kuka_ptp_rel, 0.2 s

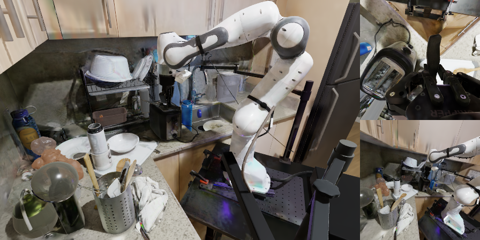R joints 3 -29 -2 -143 -2 116 -6, 401 -1 438, 2 -2 -100, -12 99 -2, 28. Camera -67 775 818, 40 -79 -46, -89 -45 0

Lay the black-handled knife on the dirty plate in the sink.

PTP_REL {A1 -2.06, A2 -0.39, A3 -4.51, A4 -0.11, A5 -2.67, A6 1.18, A7 -8.00}
GRIP(0.0)
